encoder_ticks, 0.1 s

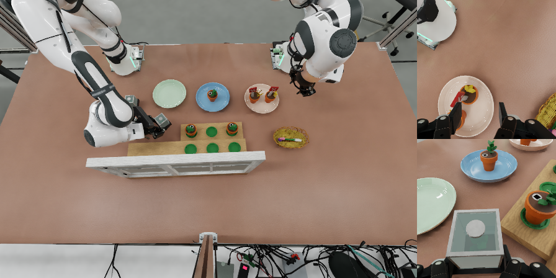R joints 4 29 13 -115 39 116 -140, 441 -230 89, -47 55 -70, 76 65 0, 61. L joints 64 -64 -69 -136 -44 83 -95, 330 410 242, -29 12 -95, 85 49 -19, 54. Camera 823 26 935, -33 -2 -94, 0 100 -2
2095,2381,2201,742,2497,3369,459,61,2771,1320,1259,497,1545,2993,965,54

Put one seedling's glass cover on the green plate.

2095,2381,2201,742,2497,3369,459,46,2716,1312,1240,508,1532,3022,993,54
